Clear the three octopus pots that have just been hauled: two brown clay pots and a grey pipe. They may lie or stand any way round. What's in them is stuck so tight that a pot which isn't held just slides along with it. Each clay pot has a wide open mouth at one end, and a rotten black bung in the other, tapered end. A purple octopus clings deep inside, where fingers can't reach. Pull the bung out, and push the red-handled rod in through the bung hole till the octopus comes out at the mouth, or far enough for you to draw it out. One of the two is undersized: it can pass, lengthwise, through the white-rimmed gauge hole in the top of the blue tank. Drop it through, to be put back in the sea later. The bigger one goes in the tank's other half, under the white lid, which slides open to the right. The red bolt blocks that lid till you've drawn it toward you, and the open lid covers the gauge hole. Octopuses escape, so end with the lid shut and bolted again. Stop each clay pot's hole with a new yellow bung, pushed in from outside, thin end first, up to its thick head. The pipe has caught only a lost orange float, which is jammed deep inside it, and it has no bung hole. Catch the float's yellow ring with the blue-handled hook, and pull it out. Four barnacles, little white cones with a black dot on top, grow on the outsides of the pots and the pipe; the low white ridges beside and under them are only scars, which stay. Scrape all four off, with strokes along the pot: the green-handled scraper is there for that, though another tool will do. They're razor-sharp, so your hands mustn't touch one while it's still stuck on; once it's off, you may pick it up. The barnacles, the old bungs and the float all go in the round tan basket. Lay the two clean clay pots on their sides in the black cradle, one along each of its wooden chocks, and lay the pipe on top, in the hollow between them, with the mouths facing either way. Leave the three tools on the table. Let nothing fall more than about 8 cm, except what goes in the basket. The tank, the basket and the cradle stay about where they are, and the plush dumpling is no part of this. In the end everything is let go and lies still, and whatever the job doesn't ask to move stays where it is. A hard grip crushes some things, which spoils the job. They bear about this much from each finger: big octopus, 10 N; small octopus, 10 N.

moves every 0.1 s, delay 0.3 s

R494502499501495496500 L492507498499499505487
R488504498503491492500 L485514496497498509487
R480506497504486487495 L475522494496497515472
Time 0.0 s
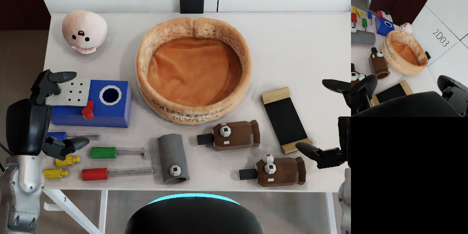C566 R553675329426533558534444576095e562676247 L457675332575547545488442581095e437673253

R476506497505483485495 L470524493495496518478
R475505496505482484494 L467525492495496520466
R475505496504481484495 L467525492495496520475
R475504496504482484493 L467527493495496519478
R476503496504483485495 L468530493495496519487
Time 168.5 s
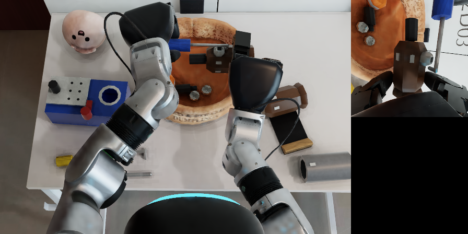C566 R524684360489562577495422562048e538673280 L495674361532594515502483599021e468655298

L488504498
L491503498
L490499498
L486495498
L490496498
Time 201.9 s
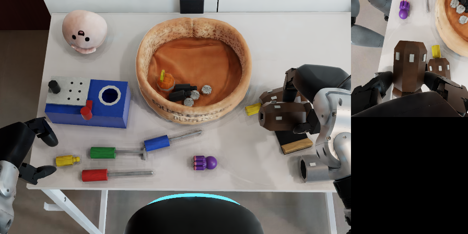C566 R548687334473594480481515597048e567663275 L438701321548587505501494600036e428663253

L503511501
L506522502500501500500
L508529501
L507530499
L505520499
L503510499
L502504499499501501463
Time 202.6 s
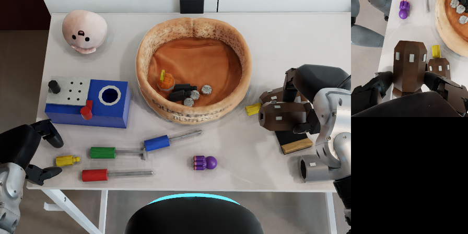C566 R548687334473594480481515597048e567663275 L440707321549587505500493600036e430666254

L503502499500501501463
L503502499500501501474
L502502500500501501487
L501502499499501500487
L501502499499501500487
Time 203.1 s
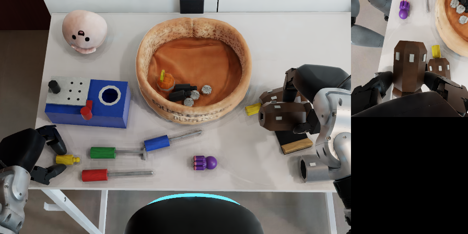C566 R548687334473594480481515597048e567663275 L440710321549587505501494600017e431667255

L501502499
L501502499
L501502499
L500502499
L497490498
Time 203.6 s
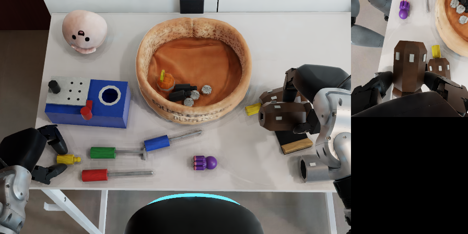C566 R548687334473594480481515597048e567663275 L441710322548587505502493600017e431667255

L494478498
L500465500499500501490
L508455507501500501490
L511461507501501501490
L519468507500501501490
L527473509500501502490
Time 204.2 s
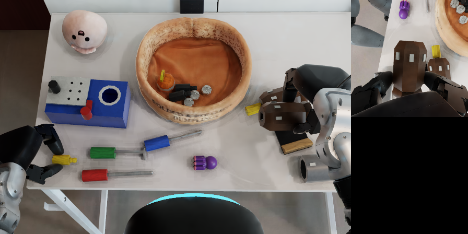C566 R548687334473594480481515597048e567663275 L441704320546589501504497600017e429665254

L534474509500501503490
L536480508499501503490
L537485508499501503490
L538488508499501503490
R488502498502501499490 L538491508499501503490
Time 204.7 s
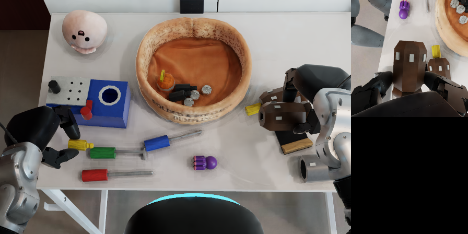C566 R548687334473594480481515597048e567663275 L452692323545589497506500600017e429663258

R477504497504502499490 L538493507499501503490
R468505495505503498490 L538495507499500503490
R464507494505503498490 L537497507499500503490
R463507494505504498490 L536499508499500503490
R464507494505503498490 L531500507499500503490
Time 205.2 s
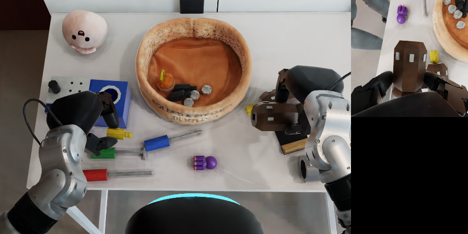C566 R543687334472595483482512598048e565665275 L470688326542590493510503599017e435665271

R471505495505503498490 L524500507500500503490
R476503496505502498490 L518500506
R479502497504501498490 L515500506501500502490
R481502497504501498490 L513499506
R485503497503500498490 L511498506
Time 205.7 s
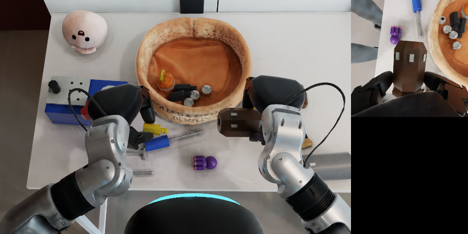C566 R529690332473596491488506599048e557670277 L485688328540591489511507599017e444666282

R488503497 L509497506
R489502498502500499490 L508496506502500501490
R489502498 L508495506
R489503498502500499490 L508496506
R490502498 L508496505
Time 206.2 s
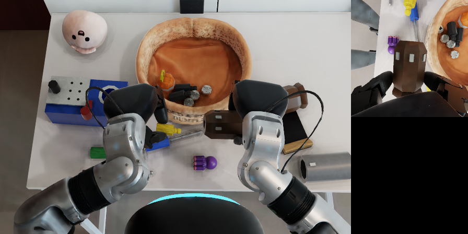C566 R523691332474596495490502599048e552671277 L490690329538592487511509599017e449666285

R492502498 L505495505503500501490
R495501499 L503494505504500501490
R496501499 L501494505503500500490
R496500499 L501494504503500500490
R496500499 L501494504503500500490
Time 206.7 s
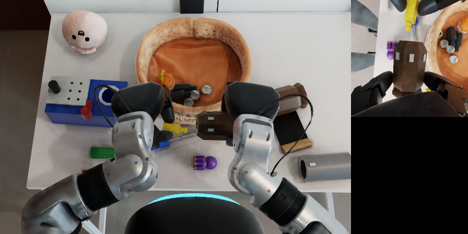C566 R520691331474597497491501600048e550672278 L492690329537592487511510599017e452666286

R496501499 L502494504503500500490
R497501499 L501495504
L501497502
L501498501
L500498501
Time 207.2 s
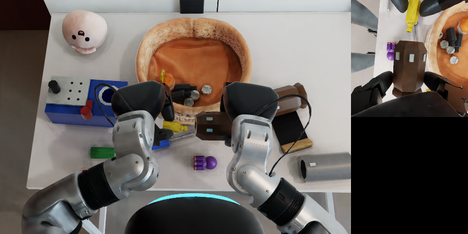C566 R519691331474597497490501600048e550672278 L492689330537592488511508599017e452666287

hold
hold
hold
hold
L504500500500496500490
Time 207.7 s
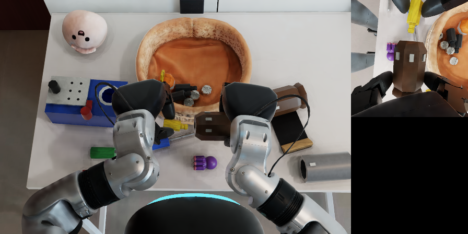C566 R519691331475597497490500599048e550672278 L493689330537592489511507599017e452665287

L507500499500491501490
L505501499500492501490
L500503498499495501490
R499500499 L501504498
R497500499 L506504498
R496500499 L508504499
R496500500 L508503500
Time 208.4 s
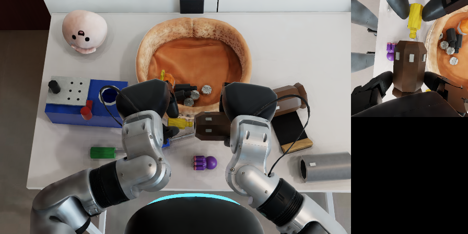C566 R519691331475597497490500599048e550672278 L495688330538592493504506600017e455665289

R497500500 L506502500
R496499500 L506502500e509507496
R496499499 L508501500e510508496
R496499499 L507500501
R496499499 L503500500
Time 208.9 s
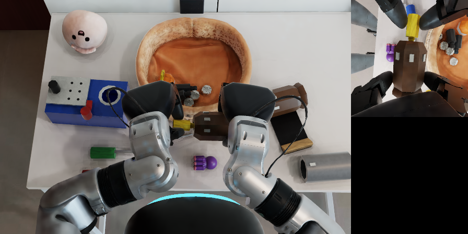C566 R518691331475597498491500600048e549672278 L497689330538592492503507600017e458666289

R496500499 L502501499
R496500499 L502501499
R496500499 L502501499
R496500499 L502501499
R496500499 L502501499
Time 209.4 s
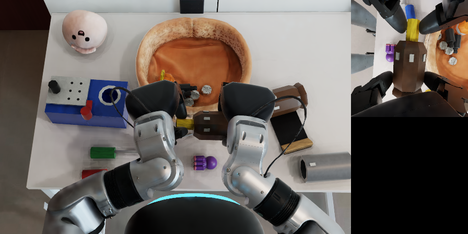C566 R518691331475597498492499600048e549672278 L498689330537593493502507600017e460667288

R497500499 L502501499
R497499499 L502501499
R497499499 L502500499
R497499499 L502500499
R497499499 L502500499
R497499499 L502500499
R498499499 L502500499
R498499500 L502500499
R498499500 L502500499
R498499500 L502500499
R498499500 L502500499
R498499500 L502500499
R498499500 L502500499
R498499500 L502500499500501500528
R498499500 L502500499500501500528
R498499500 L502500499500501500522
R505498503501503500490 L498500500499499500515
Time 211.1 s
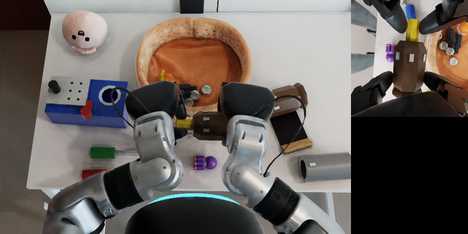C566 R518692331476597498491500600048e548672278 L498689330537593493502507600017e460667288

R505498503502503500490 L498501500499499500510
R505499503501503499490 L498500501500499500508
R505500502 L497500501500499500506
R504501501 L498500501500499500505
R503502500 L498500501500499500505
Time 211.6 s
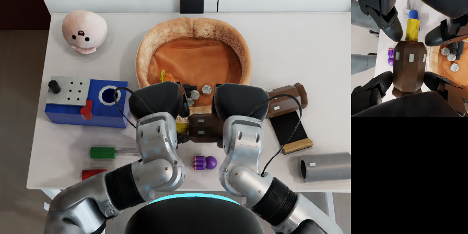C566 R516691331475597496488501599048e548672279 L500689330537592492505507600034e461668288

R502502500 L498500501500499500505
hold
hold
hold
hold
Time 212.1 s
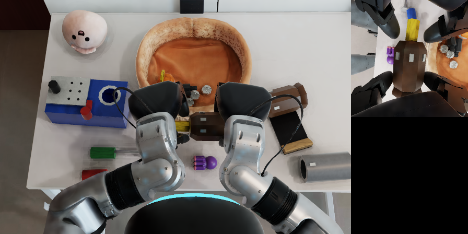C566 R517691331475597497490501600048e548672279 L499689330538592492504507600036e460667288

L489494500
L479488499
R513498501 L481490495503503496507
R525496502 L492495490506505492507
R532494502 L508509485508506490511
R529492502 L518516485509505491510e510531462
R529492502501499503490 L525523484509505491509e517530460
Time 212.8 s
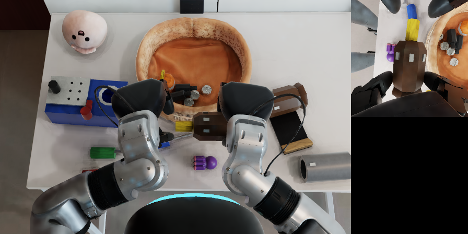C566 R520691331477597497491501600048e550672278 L493687329539592493504506600037e455667286

R530492503501499503490 L521520488510505493507
R528492503 L517517490509504495506
R525492503 L518515489506505495505
R520493502 L516512490504504495500
R511496501 L511508492502503497500
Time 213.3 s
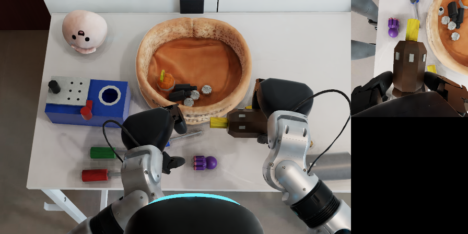C566 R535689332476597496491502600048e560670274 L499696322550587500510494599043e457678271

R509496501 L508503495501503498500
R509497501 L506501496
R511497501 L505501495
R510497501 L504501496
R510498501 L504501495
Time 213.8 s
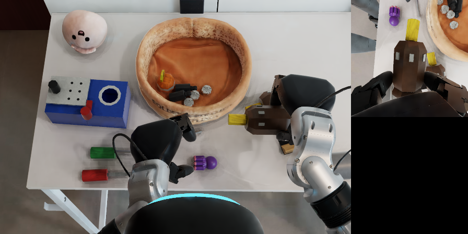C566 R542688332475597497490501600048e564668272 L502700320553585504512488599043e459681266

R510498501 L504501496
R510498501 L503500497
R508498501 L502500499
R505499500
R503500500
